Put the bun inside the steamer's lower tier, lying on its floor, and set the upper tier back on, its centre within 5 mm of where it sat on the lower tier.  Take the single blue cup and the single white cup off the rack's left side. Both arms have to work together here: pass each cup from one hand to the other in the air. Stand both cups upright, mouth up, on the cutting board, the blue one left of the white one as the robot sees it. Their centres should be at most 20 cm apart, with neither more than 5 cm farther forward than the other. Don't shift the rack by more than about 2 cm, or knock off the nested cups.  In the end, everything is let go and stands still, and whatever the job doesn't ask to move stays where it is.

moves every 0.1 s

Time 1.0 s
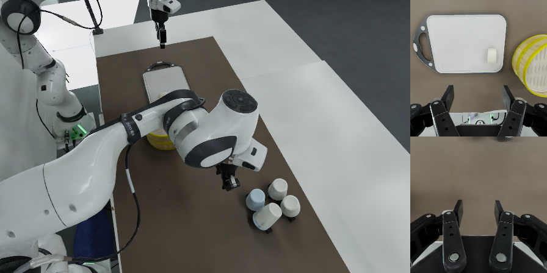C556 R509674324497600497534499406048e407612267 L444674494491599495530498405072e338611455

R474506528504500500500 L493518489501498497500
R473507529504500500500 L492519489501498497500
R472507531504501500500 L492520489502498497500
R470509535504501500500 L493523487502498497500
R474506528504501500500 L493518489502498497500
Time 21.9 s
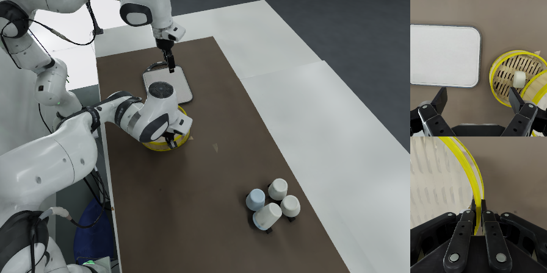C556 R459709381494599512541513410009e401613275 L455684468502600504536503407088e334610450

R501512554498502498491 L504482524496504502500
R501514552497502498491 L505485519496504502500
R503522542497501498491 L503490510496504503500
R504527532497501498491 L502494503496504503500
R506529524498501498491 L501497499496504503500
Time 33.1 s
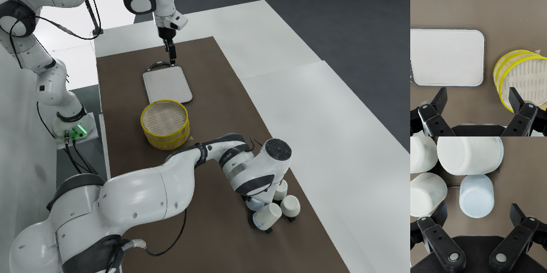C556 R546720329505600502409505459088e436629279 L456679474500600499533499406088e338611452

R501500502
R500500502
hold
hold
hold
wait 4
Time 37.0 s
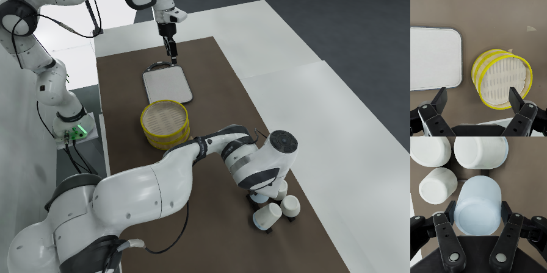C556 R549708331507600505409508458065e436628279 L459678468507597476534475409088e337611453

R493461502503500504490 L506504495489500493500
R491461506507500506490 L507503493487500492500
R491456507509500507490 L507503493486500492500
R488458514512500508490 L507503494485500491500
R484462522514499509490 L508503494484500490500
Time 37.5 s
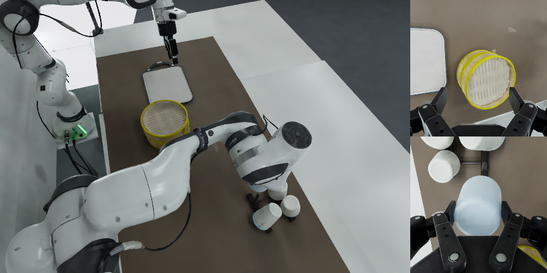C556 R546694336500599517409507459065e435628278 L461678465514591460533458415088e337611454

R483471525514499508490 L507504495485500491500
R480480530514499509490 L507504495485499491500
R478487534515499509490 L508504494485499491500
R478491533514499509490 L508504495486499491500
R477493534514499509490 L509504495485499491500
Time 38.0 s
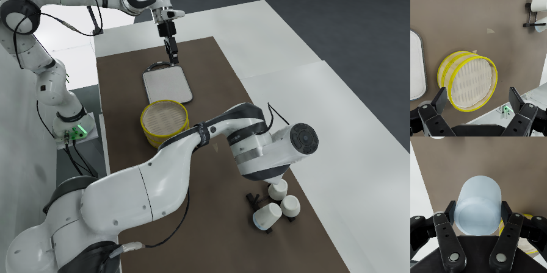C556 R539687350491592537409507460065e436628277 L463678461521580444529440426088e337611455

R476496535515499510490 L510504495485499491500
R477498533514499510490 L509505496485499492500
R477498534515499509490 L509505496485499492500
R478498536515499509490 L509505496484499492500
R480498534515499508490 L507504496485499492500
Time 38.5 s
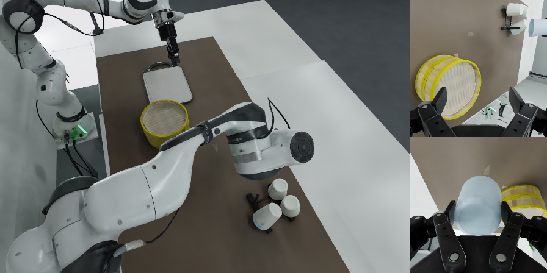C556 R531685365480581555409505460065e436628277 L465677458528566430525425439088e338611456

R479498535515499508490 L507504496485499492500
R479498537516499509490 L506504495484499492500
R480498534515500508490 L506503495485499493500
R479498536515500508490 L506504496484499492500
R478498537516500509490 L507504496484499492500
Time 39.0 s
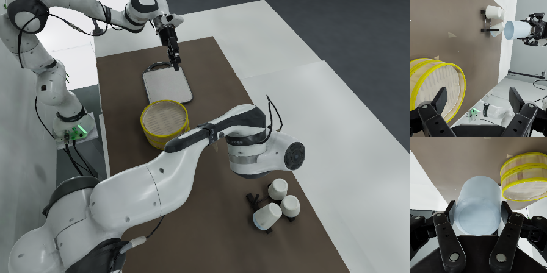C556 R524683380472565570408503460065e437628278 L468677454533549420519413454088e340612458

R479497535515499508490 L506504497484499492500
R478497536515499508490 L507504497484499492500
R478497538516499509490 L507504497484499492500
R479497536515499508490 L507504497485499493500
R479497537515499508490 L507504497485498493500
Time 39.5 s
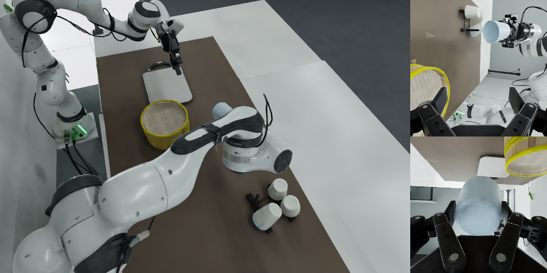C556 R517682394466548581408502460065e438630279 L469676451536532412513405471088e344613459

R478496538516499509490 L507504497484498492500
R479495535515499508490 L506504498485498492500
R479495537516499508490 L507505498484497492500
R479495538516499509490 L508504497484497492500
R480495536516499508490 L507504497485497493500
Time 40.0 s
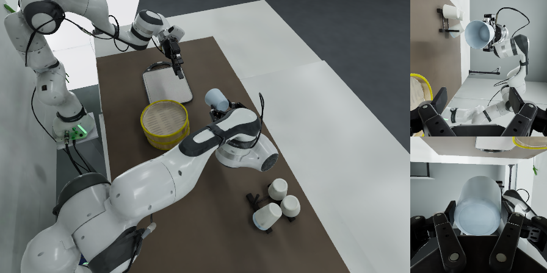C556 R508680410461524589408501460065e441633282 L472676447539510408505400491088e349615461

R480495535515499508490 L511505490489498494500
R481495533514499507490 L515505486493498496500
R483494529512499506490 L516505482495498497500
R486494526510499505490 L516504482497498497500
R490494519507499504490 L514505488498497497500
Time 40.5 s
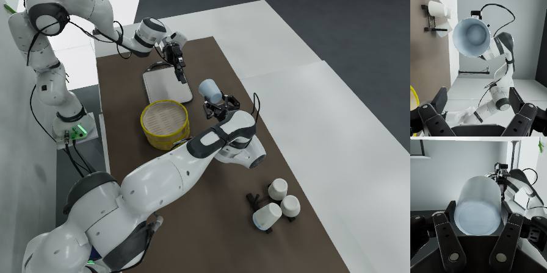C556 R502680421460507591408499460065e443638285 L475675441538500408502400500088e352616461

R492493517505499502490 L514507492500497498500
R494492515504499502490 L514508495500496498500
R494491515504499501490 L515508495501496498500
R494492515504499501490 L515509495501496498500
R494493515504499501490 L515509495501497499500
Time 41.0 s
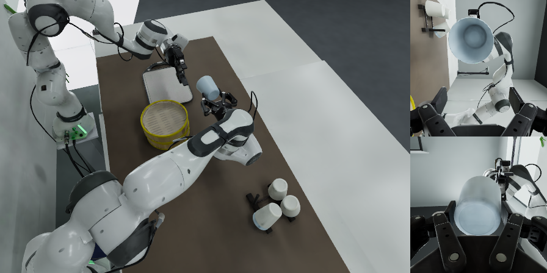C556 R500679425460504591409499460065e444639287 L476675437538500408501400501088e353616461

R495494514503499501490 L514509496501497499500
R495494514503499501490 L515508496500497499500
R496493512503499501490 L514508498500497499500
R497493510503500501490 L513508499500497499500
R498494507 L512509501501496499500
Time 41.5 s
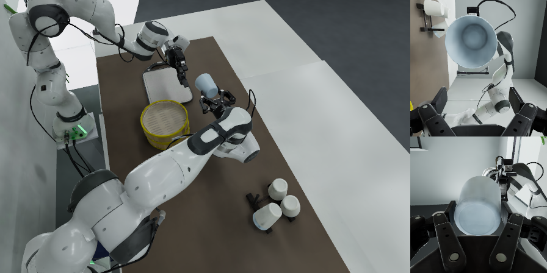C556 R499679428459502591409499459065e444640288 L477675435538500407501400501088e354616460

R499494506 L512508502501496499500
R498494505 L511508502501496499500
R498494505 L511507502500497499500
R498494505 L510507502500497499500
R498494505 L510507502500497499500
R498494505 L510508502500497499500
R498494505 L510508502500497499500
R499495504 L510508502500497499500
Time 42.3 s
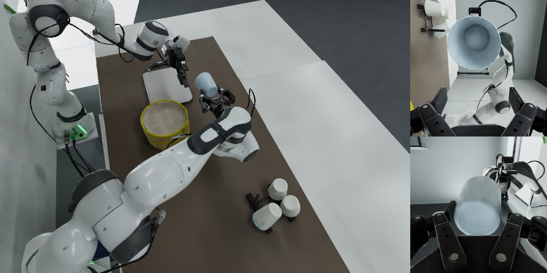C556 R498678429460501591409499460065e444640288 L478675436538500408501400501088e354616460

R500497502 L510507502500497499500
L510507502500497499500
L509507501501497499500
L508506501
L507505501
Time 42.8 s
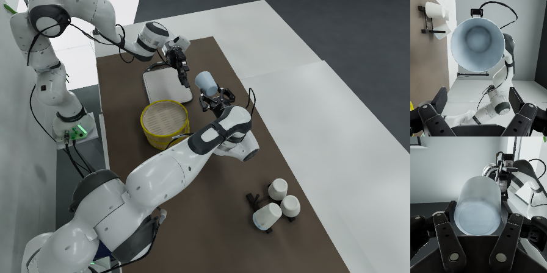C556 R498678429459500591409499459065e445641288 L479676436539500408501400501088e354617460

L507505501
L507505501
L505504501
L504504501
L504504501
L504504501
L504504501
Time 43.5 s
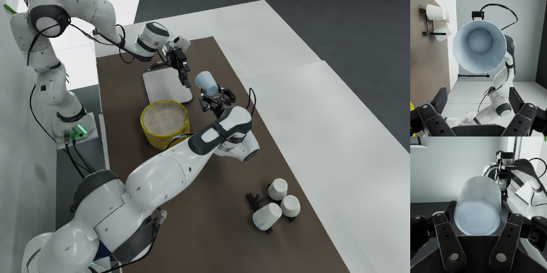C556 R499677429460500591409499460065e445641288 L479676436540500408501400500088e354617460

L503503500
L502502500
hold
hold
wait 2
L508499492
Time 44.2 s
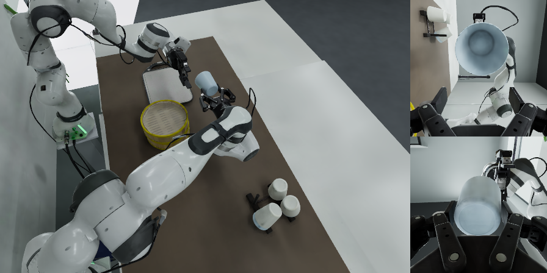C556 R499677429460500591409499460065e445641288 L480677436541500409500400500088e355617460

L516499484
L525500482
L531500483
L535501494
L538501505
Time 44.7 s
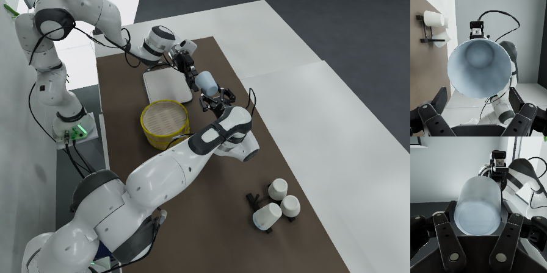C556 R499677429460500591409499460065e445641288 L489677431542500409498400499088e360619460

L535501511
L532501513498501503500
L522500510498501503460
L512498508498501503460
L505497506498501503460
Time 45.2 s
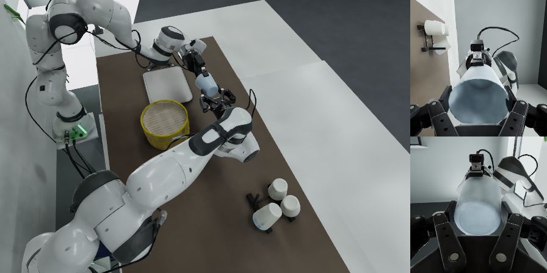C556 R499678428460500592408499460065e445641288 L498677433542500409498400499076e367624461

R498498501 L500498505499501503460
R497498502 L499498505499501503460
R497498502 L499498505499501503460
R497498502 L499498505499501503490
R497498502 L499498505499501503490
R497498502 L499498505499501503490
R497498502 L499499505499501503490
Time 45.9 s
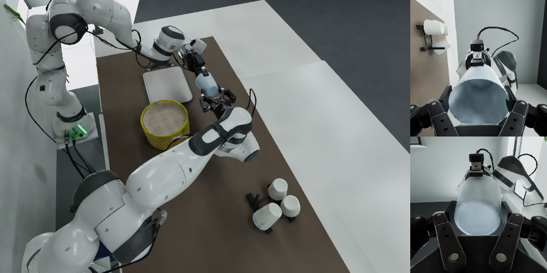C556 R499677429460500591409499460065e445641288 L498677433541499409498400500076e367624461

R498500501 L500500504499501503490
L501501503
R499502500499499500523 L501502502
R499502500499499500523 L501502502
R499502500499499500523 L501502502
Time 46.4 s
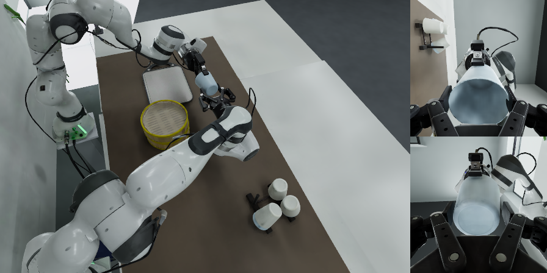C556 R498677429459499591409499459075e445641288 L498676434541499409500400501076e368624462

R500503499499500500519 L501503502
R505504498499501499507 L499503500
R507504497 L498503497
R507504497 L497502497
R507504497 L497502497
R507504497 L497502497
R507504497 L497502497
R506504497 L497502497
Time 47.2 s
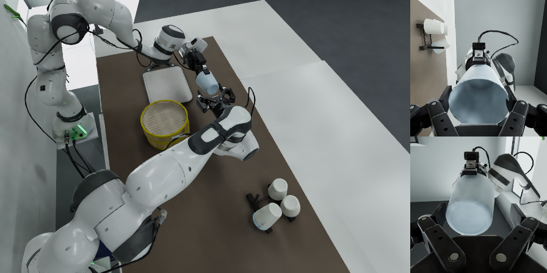C556 R498677429458499591409500458088e445641288 L499676435541499409501400502076e368624462

R504504498 L497502497
R508503487 L491502511
R513503474 L485502524
R512502473 L485500527
R513504465494499498500 L479500533505501501490
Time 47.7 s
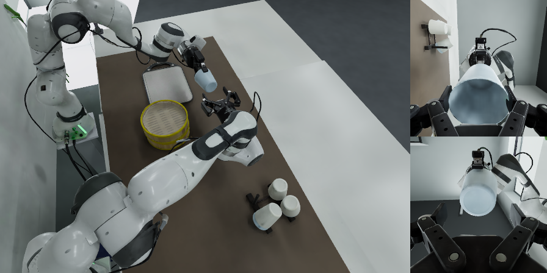C556 R503677424460499592408500460088e446640286 L497678441541501409501400500076e367624464

R512505461490499496500 L475502534509501503490
R511505458487499495500 L472500535511501504490
R513504456483500494500 L469497536513501506490
R514505455481501493500 L466497536515501508490
R511505461482501494500 L468497530514500507490
